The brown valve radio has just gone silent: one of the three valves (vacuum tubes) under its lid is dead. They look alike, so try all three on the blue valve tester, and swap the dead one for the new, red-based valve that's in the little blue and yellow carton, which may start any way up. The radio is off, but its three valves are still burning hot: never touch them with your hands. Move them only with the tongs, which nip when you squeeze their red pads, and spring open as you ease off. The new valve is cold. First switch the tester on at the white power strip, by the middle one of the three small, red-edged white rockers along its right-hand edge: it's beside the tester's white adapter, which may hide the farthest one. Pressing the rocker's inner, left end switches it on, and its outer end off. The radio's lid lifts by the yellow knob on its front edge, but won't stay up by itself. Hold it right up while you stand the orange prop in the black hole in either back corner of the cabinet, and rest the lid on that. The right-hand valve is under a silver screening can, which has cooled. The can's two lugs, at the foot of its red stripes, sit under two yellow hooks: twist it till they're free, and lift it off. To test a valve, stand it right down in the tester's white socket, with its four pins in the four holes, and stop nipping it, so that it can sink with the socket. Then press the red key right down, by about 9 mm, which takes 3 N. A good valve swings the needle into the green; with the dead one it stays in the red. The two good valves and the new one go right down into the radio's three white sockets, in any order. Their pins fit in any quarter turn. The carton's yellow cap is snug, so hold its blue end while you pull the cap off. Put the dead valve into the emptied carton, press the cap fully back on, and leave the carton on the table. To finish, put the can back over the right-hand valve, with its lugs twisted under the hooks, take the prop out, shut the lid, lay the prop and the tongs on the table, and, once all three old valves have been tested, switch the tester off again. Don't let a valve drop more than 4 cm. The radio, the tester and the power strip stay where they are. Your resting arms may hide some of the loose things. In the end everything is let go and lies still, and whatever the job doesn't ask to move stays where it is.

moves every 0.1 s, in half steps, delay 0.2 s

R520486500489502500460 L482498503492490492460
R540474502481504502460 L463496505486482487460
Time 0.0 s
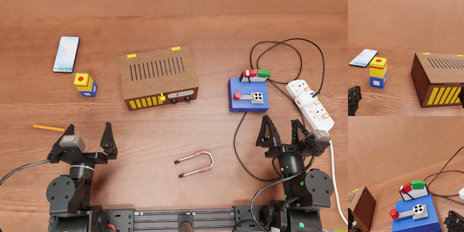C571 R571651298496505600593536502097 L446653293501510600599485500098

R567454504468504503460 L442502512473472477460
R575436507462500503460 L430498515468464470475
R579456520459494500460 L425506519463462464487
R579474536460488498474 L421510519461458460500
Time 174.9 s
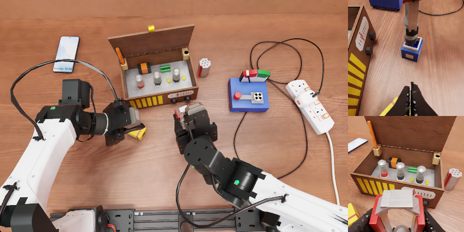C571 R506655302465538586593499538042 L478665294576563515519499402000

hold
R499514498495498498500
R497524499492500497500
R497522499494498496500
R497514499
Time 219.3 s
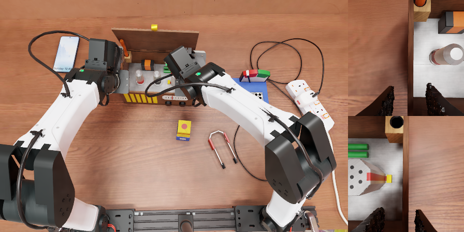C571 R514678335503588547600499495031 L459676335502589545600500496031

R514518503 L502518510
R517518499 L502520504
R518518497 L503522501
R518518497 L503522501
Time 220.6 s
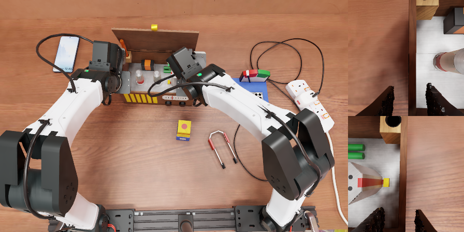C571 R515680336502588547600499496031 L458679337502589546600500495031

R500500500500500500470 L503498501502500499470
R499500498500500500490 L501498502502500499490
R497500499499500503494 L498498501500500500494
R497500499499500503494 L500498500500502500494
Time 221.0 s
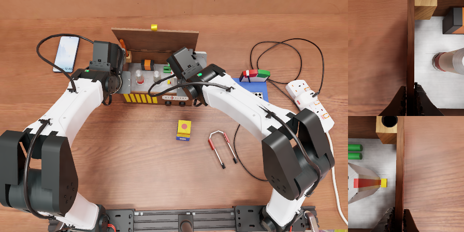C571 R516681336503588547600498496007 L459679337502589545600500496007

R497500499501500502494 L500498500500502500494
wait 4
R499500503500496500494 L504484500505498502494
R500500504500494500494 L512470497511496504494
R501480513503488503494 L513470490510492502494
R502462521509482505494 L511472484508484503494
R501474528506478504494 L514476477507480501494
R500486535505474502494 L515480474504478500494
R499488533504474500494 L514486472503476501494
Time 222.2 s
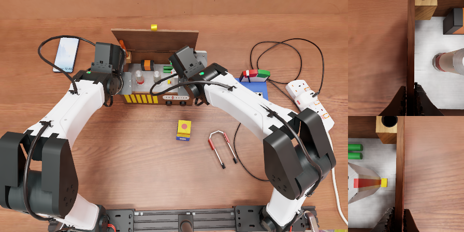C571 R516681337500588547600500500007 L459679336499589546600501500007

R501490532504474500494 L516490471503476501494
R500492530504474498494 L513494470502476499494
R501494528502474499494 L513498470499476498494
R499496522502478499494 L509500476499480498494
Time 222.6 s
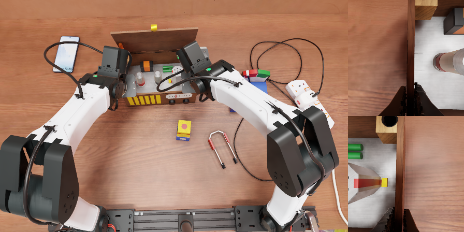C571 R518681340496588546599500510007 L461679333494589546599501510007

R500498520502480499494 L506500480500482496494
R496498517501484497494 L504500483500486496494
R495498513501486497494 L502500484500488496494
R495498513501486497494 L503500486500488496494
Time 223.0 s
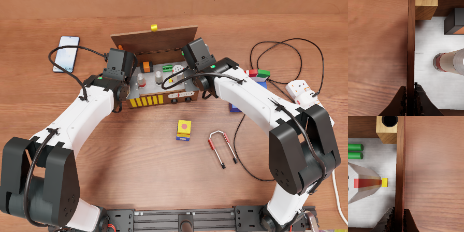C571 R518681341493588546599500515007 L462679332492589545599501516007

R497498512501488497494 L503500486500488496494
R496498511502488499494 L501500487501490497494
R496498511502490499494 L500500491501492497494
R495498509501492497494 L499500494499494498494
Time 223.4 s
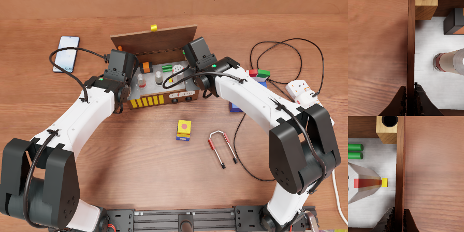C571 R518681342492588546598500518007 L462679331491589545598501518007

R497498508501494497494 L500500496
R497498508
R496498506
R496498506
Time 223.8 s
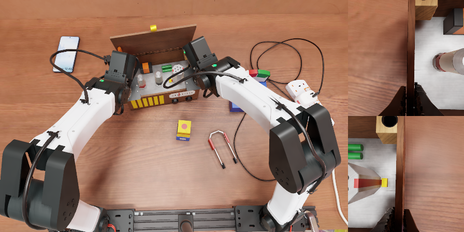C571 R518681342491588546598500519007 L463679330491589545598501519007

R496498506
R495498504
R496498502
R496498502
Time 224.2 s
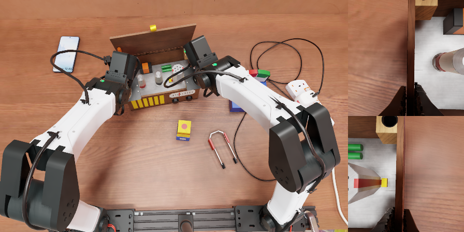C571 R518681342491588546598499520007 L463679330490589545598500521007

R496498502
R496498502500500500524 L503498501501502497524
R496498500500500500524 L501498502502502499524
R497496499501500502517 L503498503500504500517
R497488499 L502494506502508504500
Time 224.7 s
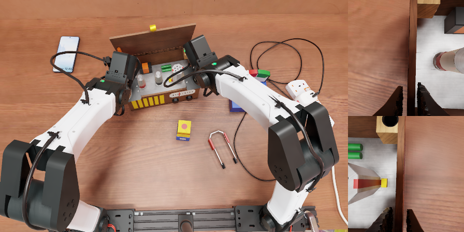C571 R518682343491589545598498522030 L463680329490589544597499524029

R497490499 L502494506502508504500
R497488499 L502494506502508504500
R497474499506504504500 L503482516505508502500
R495460498510502502500 L507470527511506500500
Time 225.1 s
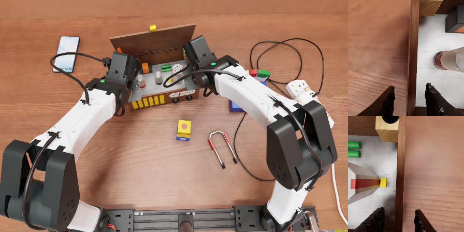C571 R518682343491589545597498522030 L463680329491589544597499523030

R497434484510502502500 L511440515511504500500
R497408468510500502500 L513412499510502498500
R486394462521502504506 L506424493522502499500
R473396468533502505506 L505450496533504501500
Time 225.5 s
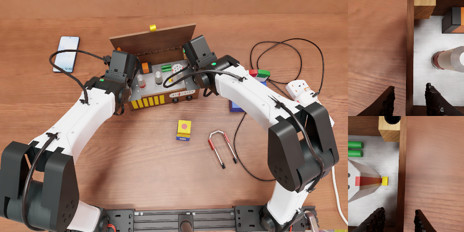C571 R518678340491589545597498523030 L463675328491590543598500521030

R453396481549506507500 L498482501544508507500
R441396495559508509500 L489502505549508513500
R438388503564512512500 L474500516556506519500
R443384505565514509500 L463498516557502521500
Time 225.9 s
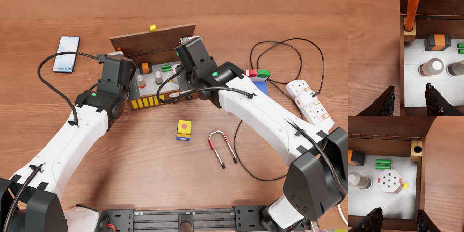C571 R507659339483573566597500525036 L464666331496572569598491516030

R448402510561514506500 L468510516555506522500
R449426513557516501500 L478526514551510522500
R466430517546516502500 L478538514544508522500
R477434523538514501500 L479552511539508525500
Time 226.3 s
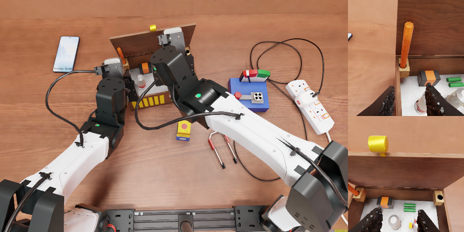C571 R491638342477540588597504524036 L463660337498533594599489506030

R494464520523510497500 L489536509531508521495
R499476513513508494500 L496526506523506518495
R502492504506506493500 L501520502510506513500
R499496503503504497500 L500526500500502509500
